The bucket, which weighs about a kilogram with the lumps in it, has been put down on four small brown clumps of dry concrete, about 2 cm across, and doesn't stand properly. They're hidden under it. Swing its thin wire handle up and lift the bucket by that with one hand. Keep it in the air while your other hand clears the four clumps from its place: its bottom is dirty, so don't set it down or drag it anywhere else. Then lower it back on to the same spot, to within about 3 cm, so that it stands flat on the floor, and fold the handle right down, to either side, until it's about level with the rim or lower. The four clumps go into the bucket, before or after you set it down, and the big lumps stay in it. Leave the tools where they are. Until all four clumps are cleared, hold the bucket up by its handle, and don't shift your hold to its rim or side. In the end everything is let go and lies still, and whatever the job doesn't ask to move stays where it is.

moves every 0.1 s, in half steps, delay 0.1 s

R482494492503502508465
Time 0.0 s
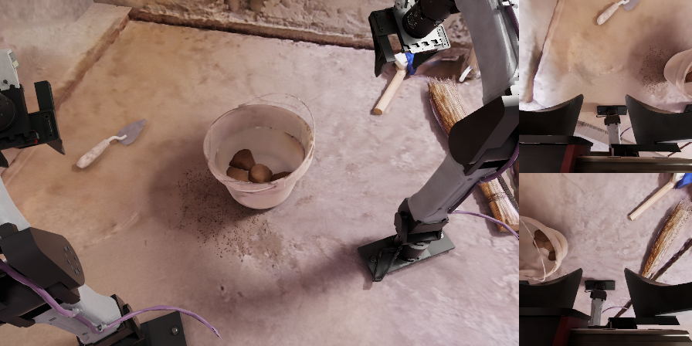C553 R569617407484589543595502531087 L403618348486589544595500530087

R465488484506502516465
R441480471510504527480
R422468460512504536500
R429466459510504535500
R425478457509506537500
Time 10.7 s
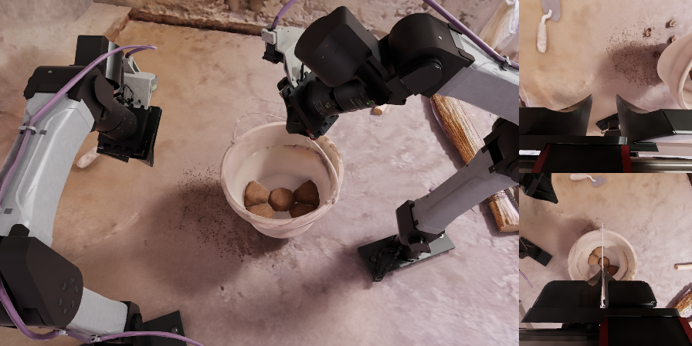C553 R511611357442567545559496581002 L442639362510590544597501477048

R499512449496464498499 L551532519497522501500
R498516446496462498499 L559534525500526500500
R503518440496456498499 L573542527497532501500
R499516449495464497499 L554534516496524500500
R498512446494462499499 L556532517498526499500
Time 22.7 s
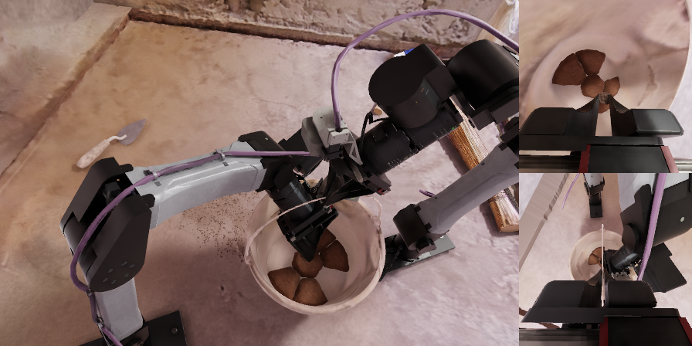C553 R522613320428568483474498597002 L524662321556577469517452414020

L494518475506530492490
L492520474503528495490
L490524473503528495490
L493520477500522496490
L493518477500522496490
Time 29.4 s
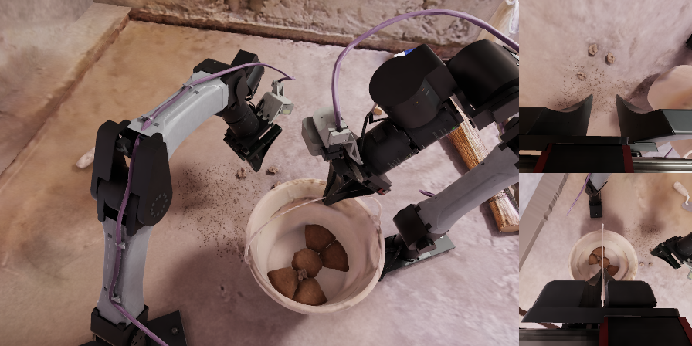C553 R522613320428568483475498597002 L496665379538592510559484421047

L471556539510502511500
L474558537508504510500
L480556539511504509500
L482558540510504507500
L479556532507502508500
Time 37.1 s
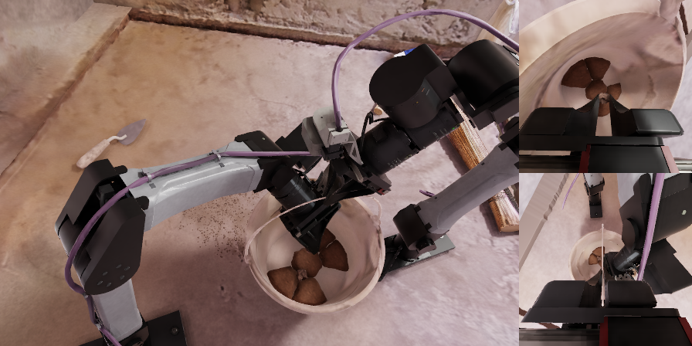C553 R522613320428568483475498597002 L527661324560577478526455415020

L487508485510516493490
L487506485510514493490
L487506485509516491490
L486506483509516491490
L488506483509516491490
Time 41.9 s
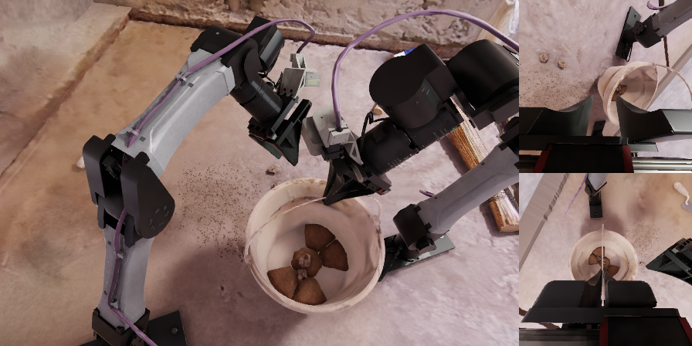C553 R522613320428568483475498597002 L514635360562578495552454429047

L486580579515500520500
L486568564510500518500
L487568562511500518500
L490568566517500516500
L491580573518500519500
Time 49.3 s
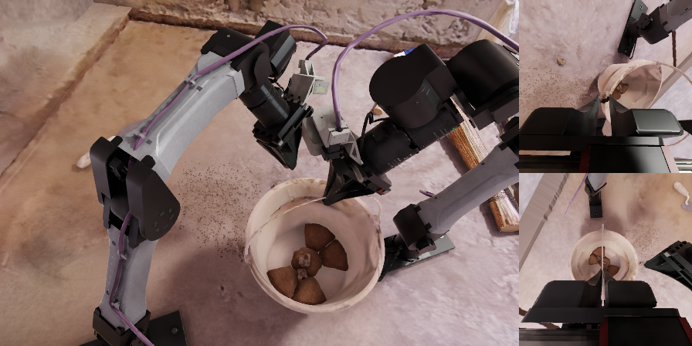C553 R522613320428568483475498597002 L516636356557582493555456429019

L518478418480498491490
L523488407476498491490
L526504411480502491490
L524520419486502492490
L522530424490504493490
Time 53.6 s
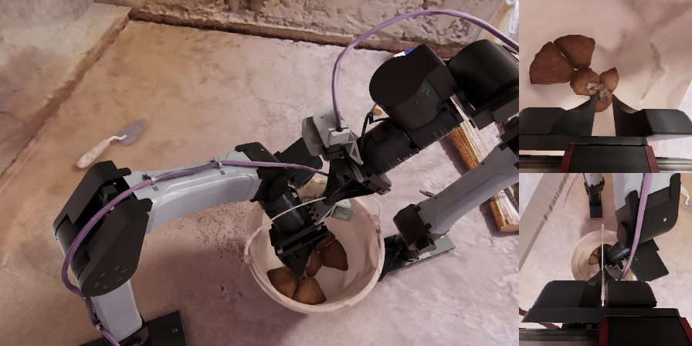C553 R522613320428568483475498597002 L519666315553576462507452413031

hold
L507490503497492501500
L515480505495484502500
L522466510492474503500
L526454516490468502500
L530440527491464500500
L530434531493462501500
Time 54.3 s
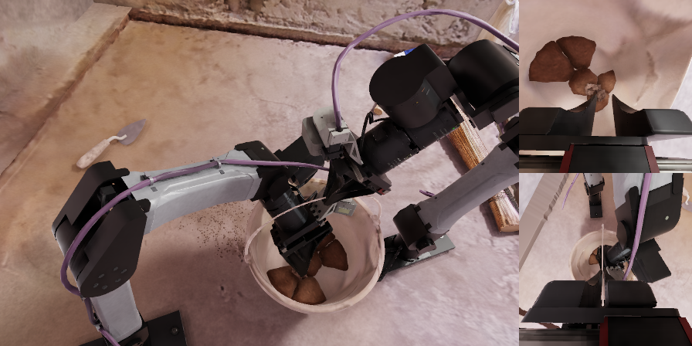C553 R522613320428568483475498597002 L521663315555575463516448416031

L522432539492462503500
L513432543489462506500
L506430553488460508500
L500428566488458508500
L492426580487460509500
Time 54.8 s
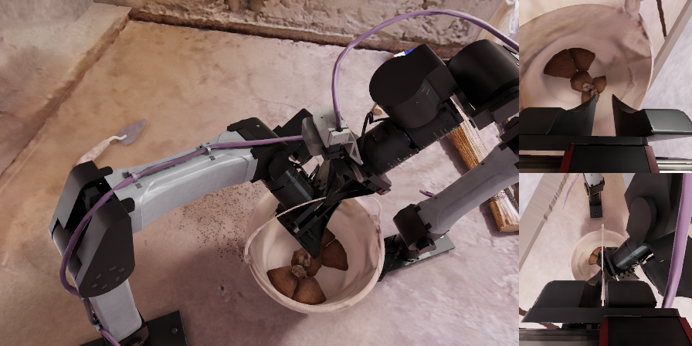C553 R522613320428568483475498597002 L524650320560574470532443425031

L486430588483462512500
L479434603485464513500
L474440609486468511500
L472456608499474506500
L474474605512480503500
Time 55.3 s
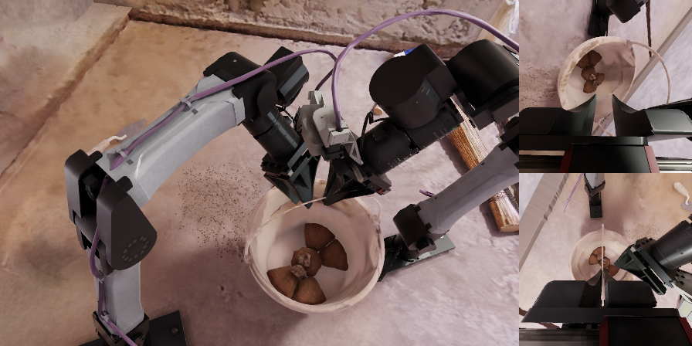C553 R522613320428568483475498597002 L519632336562575477551439439031

L474488589514486504500
L474518589517492510517
L474544594522494514516
L472562595523496517509
L475572597522498519500
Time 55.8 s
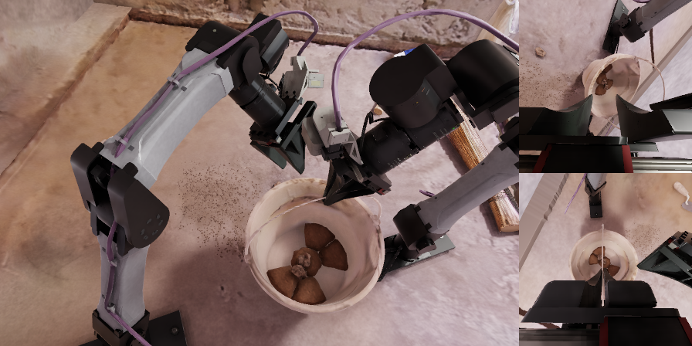C553 R522613320428568483475498597002 L515629350563577489555446436048

L474578594521498521500
L477586593520498524500
L479594583519500526500
L482602573518502528500
L482610564517502530500
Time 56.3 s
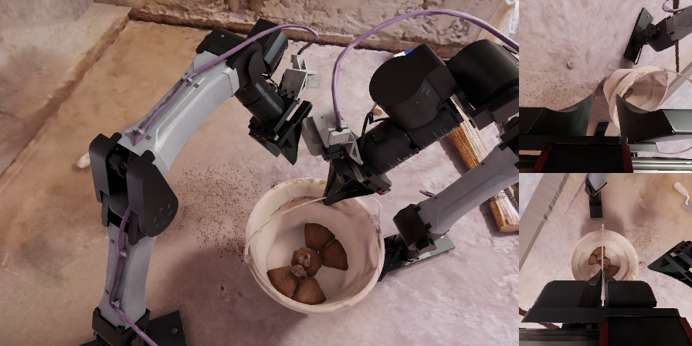C553 R522613320428568483475498597002 L514640364557582500557461428048

L482620553516502532500
L484624545514502533500
L485626537514502533500
L489624534514504533500
L488624532513504534500
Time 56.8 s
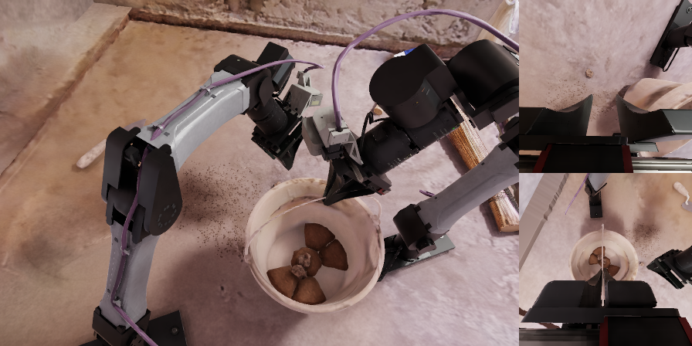C553 R522613320428568483475498597002 L513657373547587511559478422048

L487624534513502534500
L485624533510502531500
L483616527507500528500
L482604525506498525500
L483590518503498521500
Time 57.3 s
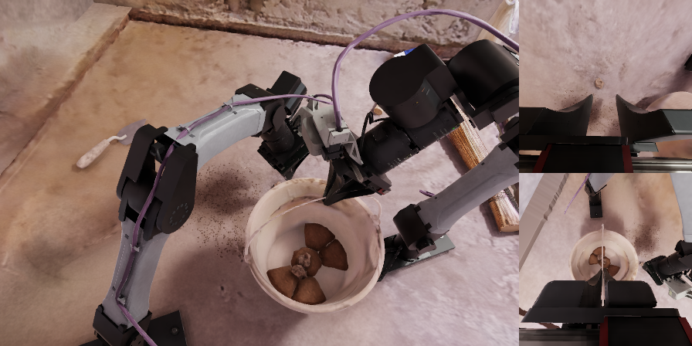C553 R522613320428568483475498597002 L514674379538591519557493418048

L483570512501498518500
L485566509499498517500
L488564508498498514500
L487566505496498514500
L486566502496498514500
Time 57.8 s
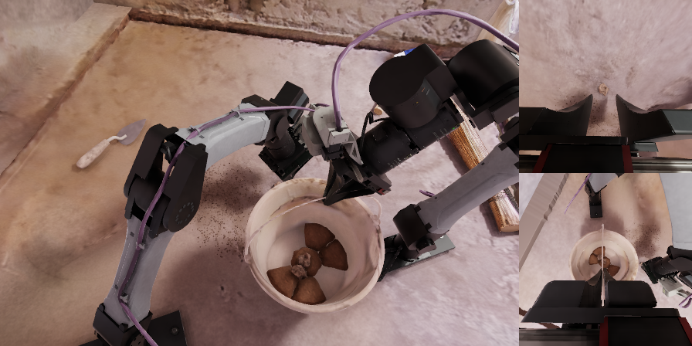C553 R522613320428568483475498597002 L515681381534591521557498418048

L486562502497496512500
L488560503497496512500
L488560501495496511500
L488558501494496513500
L485554500494496513500
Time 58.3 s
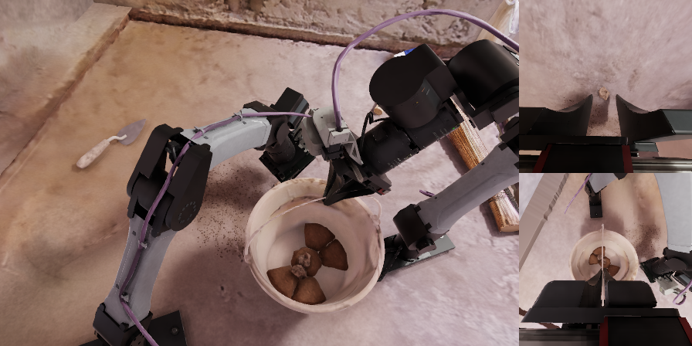C553 R522613320428568483475498597002 L515685381534591522557498418048

L487548500495496511500
L487542500495496511500
L487542500495496511500
L487542500495496511500
L487542500495496511500
L488534501498496510500
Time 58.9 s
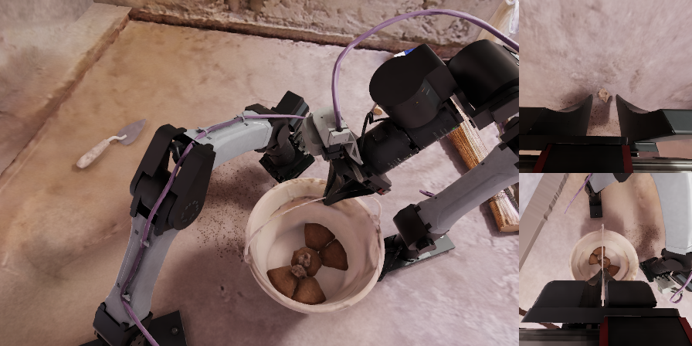C553 R522613320428568483475498597002 L514688381532592520557498418048

L492516503
L497502503
hold
hold
hold
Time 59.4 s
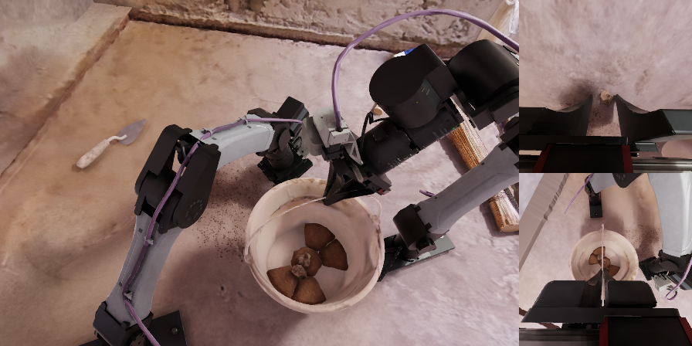C553 R522613320428568483475498597002 L513691381528594520558500419048

hold
L503498499499500497460
L502498501499500497460
L500498500499500497471
L502498501501500498483
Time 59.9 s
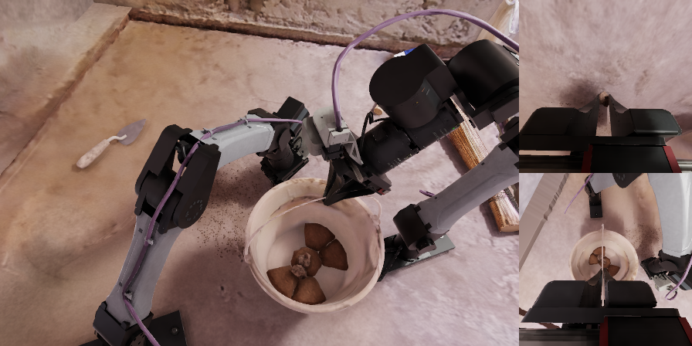C553 R522613320428568483475498597002 L513691381528594520558500419018

L502498501501500498483
L500498500499500497483
hold
hold
hold
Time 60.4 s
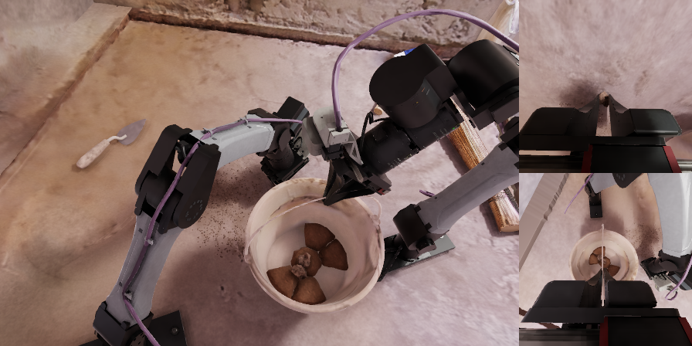C553 R522613320428568483475498597002 L513691381529594520558500419018

hold
hold
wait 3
L500466500
L501436498
L506392496500502491490
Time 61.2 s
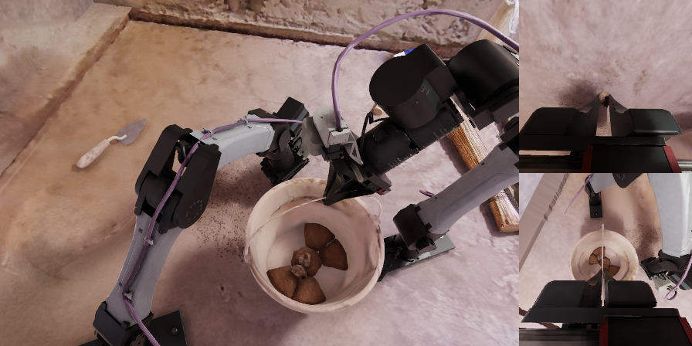C553 R522613320428568483475498597002 L512691379528594518558498419018

L518348504504504478490
L525318498503502469490
L522350506507500470490
L520354500505498469490
L514360480497496472490
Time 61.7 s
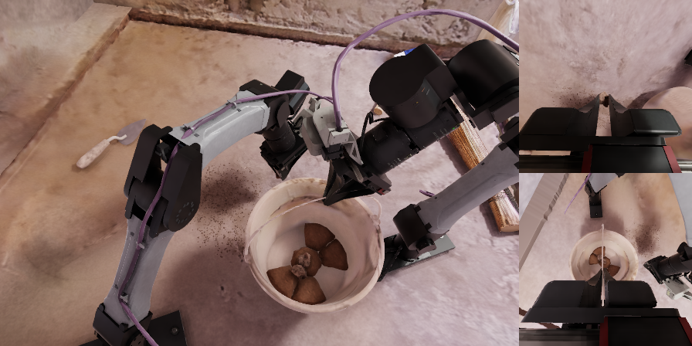C553 R522613320428568483475498597002 L514671376536593512556489418018

L517346468494496469490
L523330455495494463490
L525324445494492460490
L525336426487492457490
L530352410482492457490
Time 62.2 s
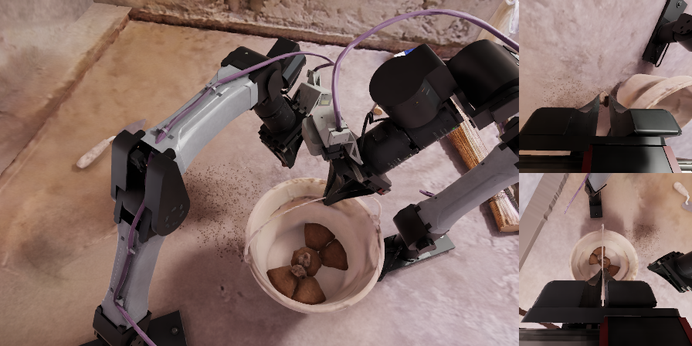C553 R522613320428568483475498597002 L516648367549587506557473422018

L530386401476494461490
L527418398473496468490
L527446402470498473490
L528482410470498480490
L527508413470498484490
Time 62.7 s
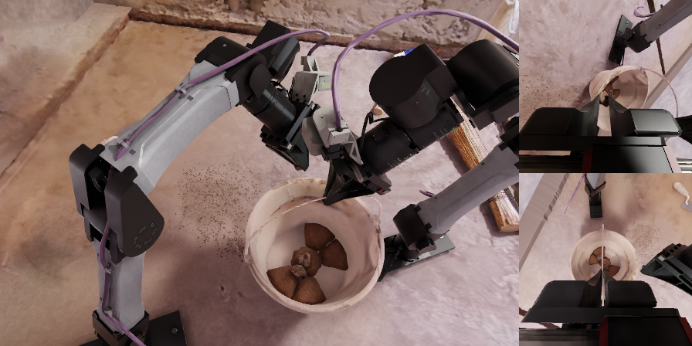C553 R522613320428568483475498597002 L521632352566575497553451430018

L524520414470500488490
L522528418479504493490
L522530424490506493490
L517528429497508497490
L514530432508512497490
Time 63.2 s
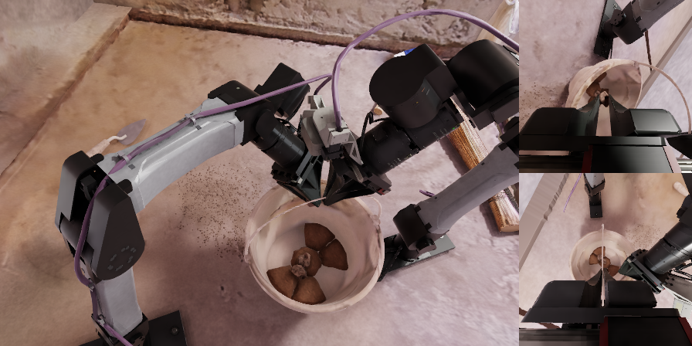C553 R522613320428568483475498597002 L526643337569571486549440437018

L513536438516514499490
L506526454515512500490
L499526469520512500490
L498530481528514497490
L494536484534518498490
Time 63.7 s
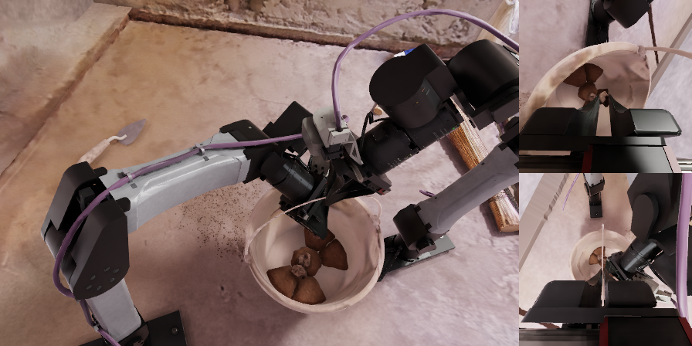C553 R522613320428568483475498597002 L529652327569571484543443430018

L492536490536520499490
L492520498529514500490
L491516505529514500490
L492512507528514497490
L492514507528514497490
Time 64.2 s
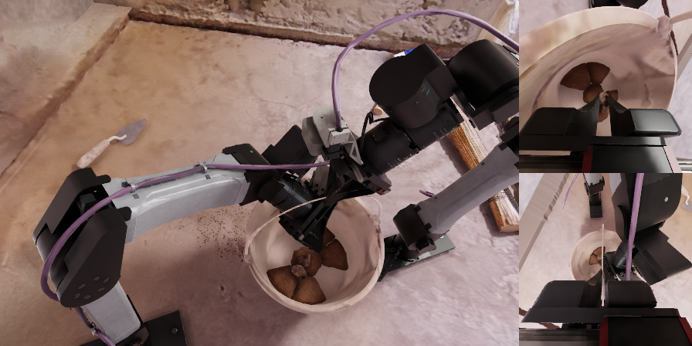C553 R522613320428568483475498597002 L528660325567573488536453419018

L493506506522512499490
L495500506521510498490
L497498507521510497490
L495502506520510496490
L495502506519510498490
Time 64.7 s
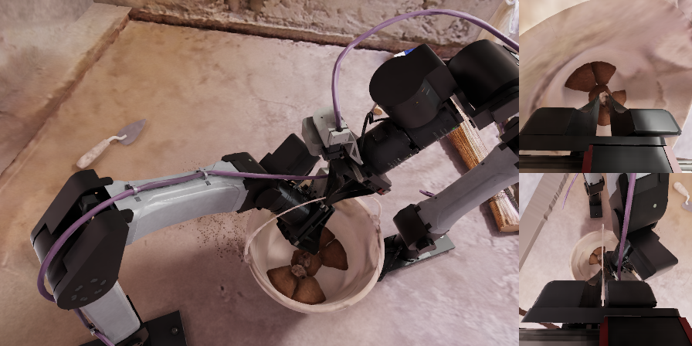C553 R522613320428568483475498597002 L527665326567574491531460414018

L494502508519510498490
L494498508519510498490
L495494506516508499490
L499488506512504497490
L500488504512504499490
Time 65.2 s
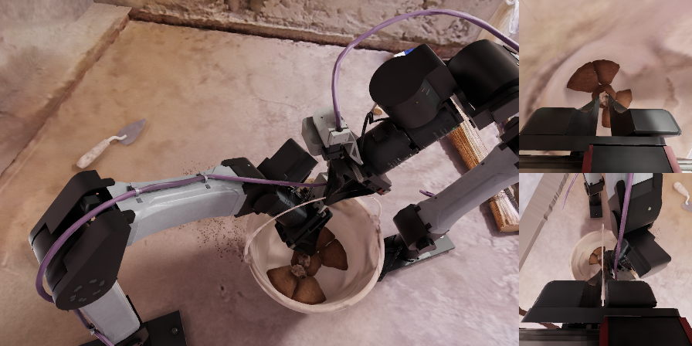C553 R522613320428568483475498597002 L526667326567574491527465410018

L498488504510502498490
L498486504510502498490
L499488502507502499490
L502492501
hold
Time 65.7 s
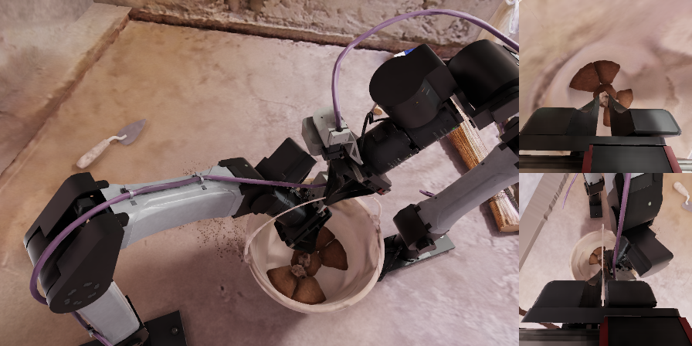C553 R522613320428568483475498597002 L526666327567574494526468409018

hold
hold
hold
L502498501500500500514
L502498501500500500513
L502498501500500500511
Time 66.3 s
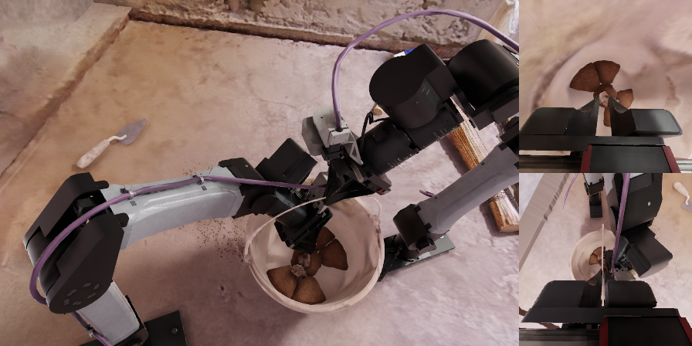C553 R522613320428568483475498597002 L526666327567574494526469408024

hold
L502496501
L502496501
L505482504496494500500
L506468505490488502500
L509452509484480501500
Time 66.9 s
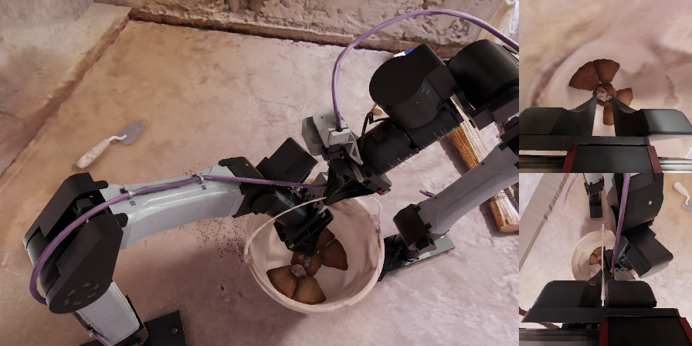C553 R522613320428568483475498597002 L526665326566575493527468409030

L508448510481474502500
L506444516477470503500
L502442521477470503500
L498434528478468501500
L491434538475468502500
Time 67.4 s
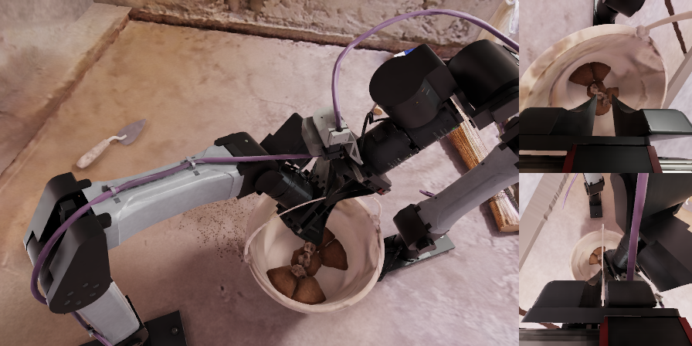C553 R522613320428568483475498597002 L526651327565575494538460417030

L496458533480476500500
L492462536484482497500
L481466536483486499500
L482462540484486497500
L476458544493492492500
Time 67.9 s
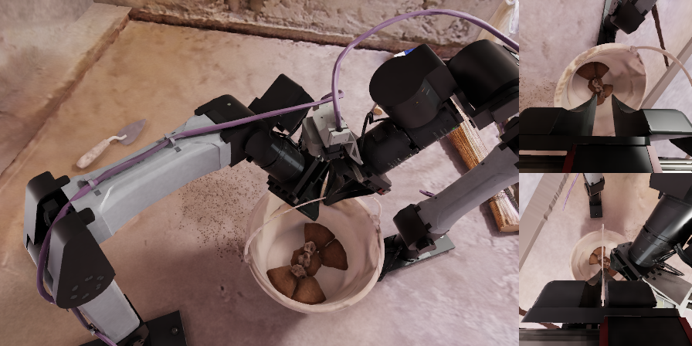C553 R522613320428568483475498597002 L523638333566575497549454426030

L468460545495496491500
L460460548500500491500
L450460537510502492500
L442464520519504493500
L440468506522504495500
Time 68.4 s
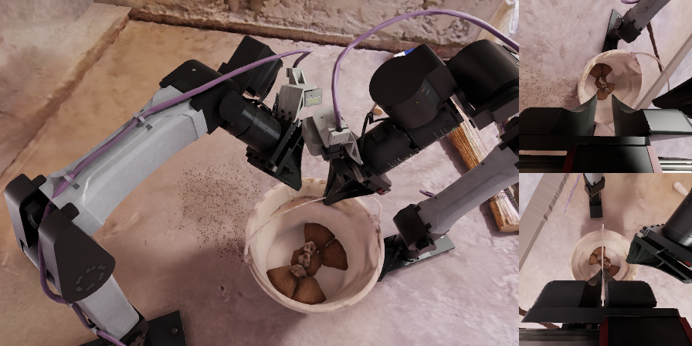C553 R522613320428568483475498597002 L514628341569572502550453427030

L428472489528502497500
L418494478530498503500
L425514481525496507500
R498500504 L424520498527494508500
R497500505 L418524515528494506500
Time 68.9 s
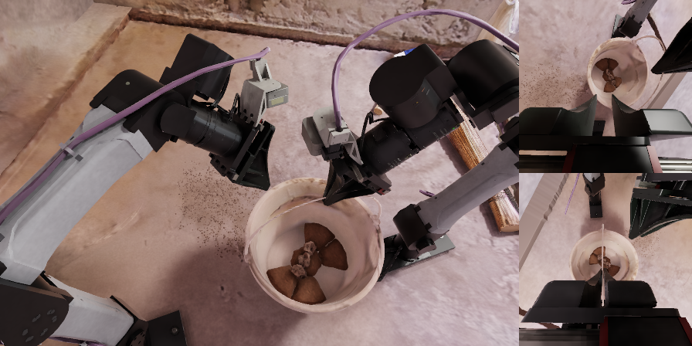C553 R522613320428568483475498597002 L500621336571568515549467419030

R497500507 L409526520528494506500
R493500515500504500499 L407520515529494504540
R490500522 L411516507531494505540
R489500524502504501499 L420514503530496503539
R484500535502506501499 L420516501530498503518
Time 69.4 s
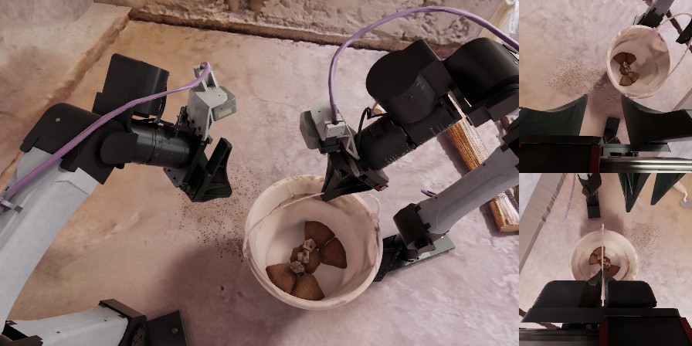C553 R522613323428568485478499598002 L481622338568564535556486418073

R478498543502508501499 L420520501528500502510
R481498533 L446520502519504502500
R476496544501506503499 L480520500509508500500
R471492557500510504499 L500522500498510499500
R466490570499514506499 L504524502495506497500
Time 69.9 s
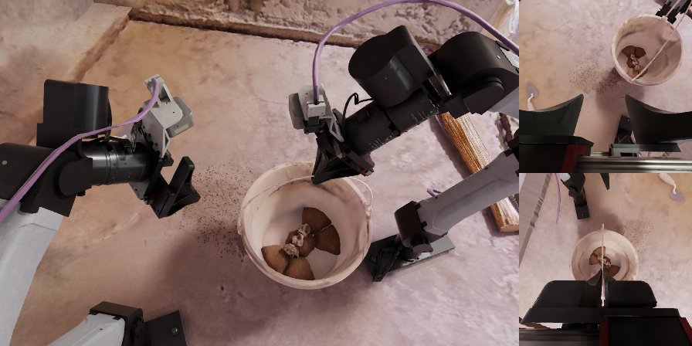C553 R519614333428569493488498599002 L469621338566558548558501418087

R462488573502512505499 L503520503495504497500
R468486560502508505499 L501522503492502498500
R470482561501508507499 L500520504492502498500
R469476563500508509499 L500516504495500497500
R465472566499510511499 L501514503
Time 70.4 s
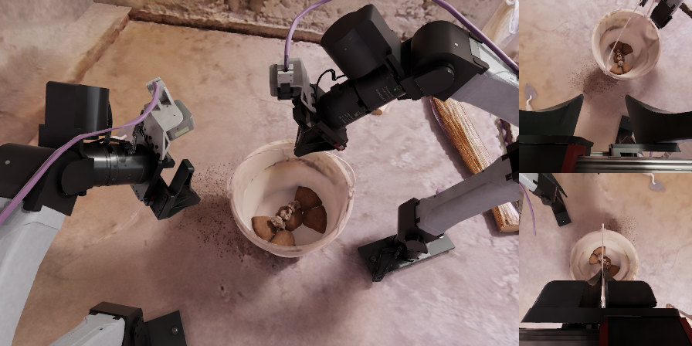C553 R513616349428570504503498600002 L469623338567558546556500417087

R463470567501510512499 L501506503
R462472568501510512499
R468472560500508509499
R467472562500510509499
R467472566502512510499
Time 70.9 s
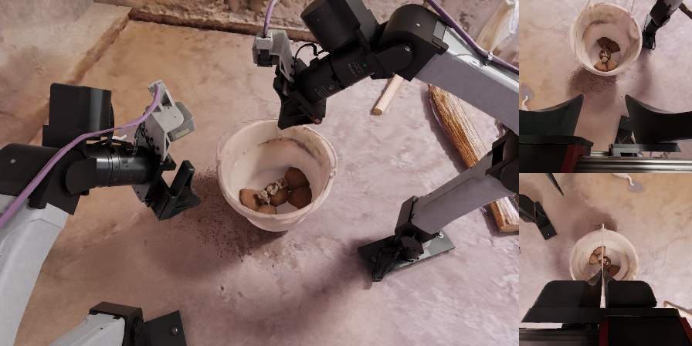C553 R506615365429569514517498599002 L469624338568558545556499417087

R466470564501512512499
R468468560501510512499
R476472548502508510499
R481478537502508510499
R487488525502504510499
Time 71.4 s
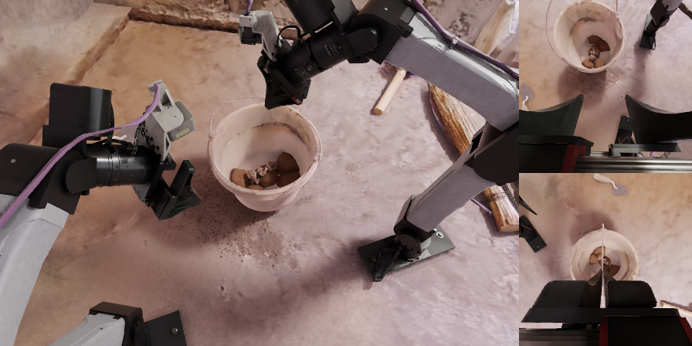C553 R501616378430568521526498596002 L469624338568558545556499417087

R490498517502504510499
R495508511500502509499
R501524503
R511530496
R513522491
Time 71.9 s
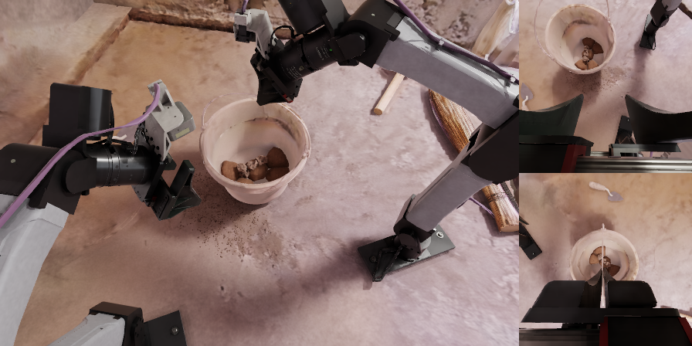C553 R497618381428566523529497596002 L469624338568558545556499417087

R512508492
R510496493501500507499
R512496488501498507499
R512500488
R511504490
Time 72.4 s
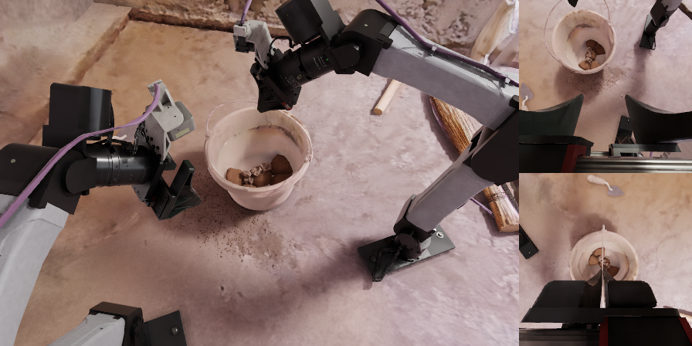C553 R498622382429566524529497596002 L469624338568558545556499417087

R511504490
R511504490
R511504490
R511504490
R511504490
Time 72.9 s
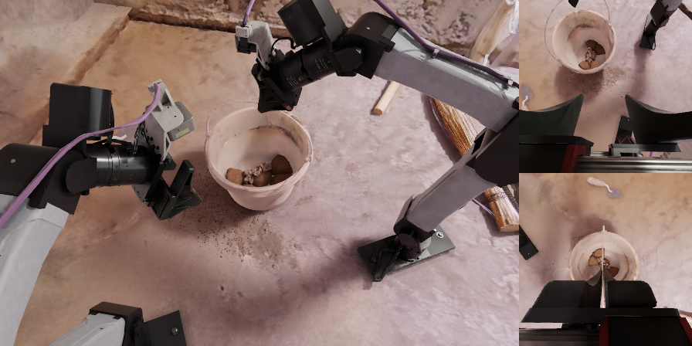C553 R498623382428565524529497596002 L469624338568558545556499417087

R509504491
R506502492
R503502493
R502500492
R501500494
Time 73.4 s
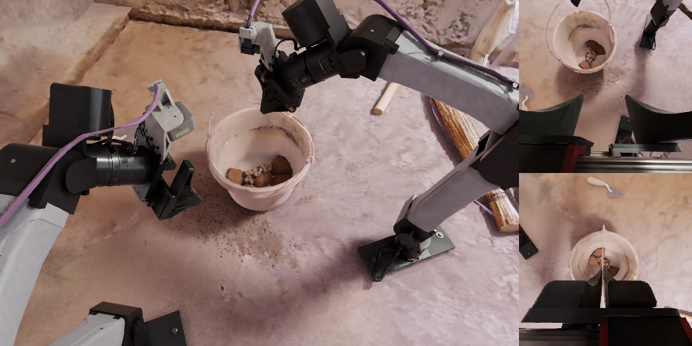C553 R499623381428565524529497596002 L469624338568558545556499417087

R501500494
R500500496
R500500496
hold
hold
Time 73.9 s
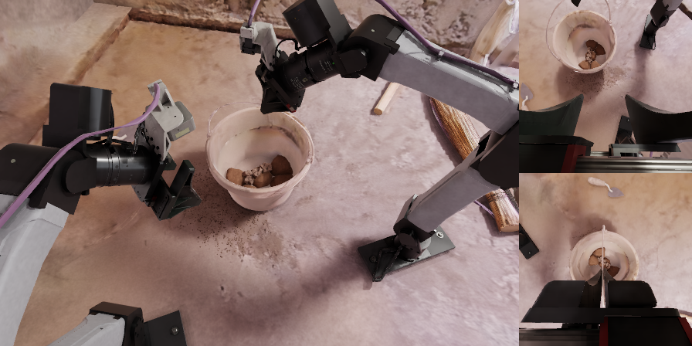C553 R499623381427564524529497596002 L469624338568558545556499417087

hold
R501500498498500499519
R500500500500500500519
R500504504501502498514
R496524514498504490500
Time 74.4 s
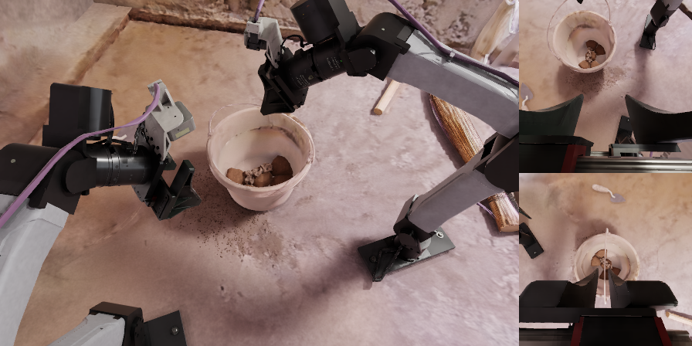C553 R500619379424561523527498596020 L469624338568558545556499417087

R495536515497506488500
R496532514497506488500
R500528529493504492530
R501520540486504496530
R500514562477502503517
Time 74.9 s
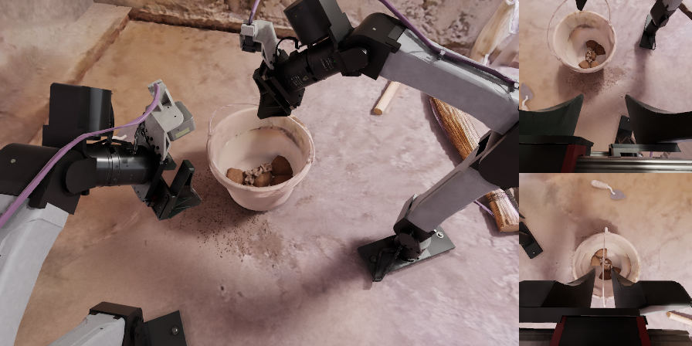C553 R499622382426564522529500596041 L469624338568558545556499417087

R497510569468498507500
R494508548474494508500
R491510544471490511500
R493508549468490512500
R496514553464490516500
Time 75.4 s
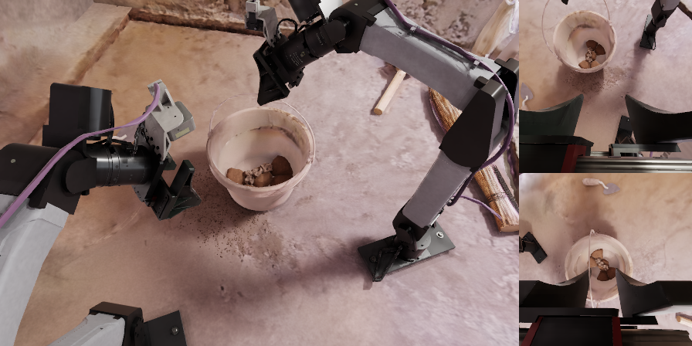C553 R500625397426566514534518592050 L469624338568558545556499417087

R500526544462490516500
R502530529459490517500
R502528525460490519500
R501530522461490522500
R502534521460490521500
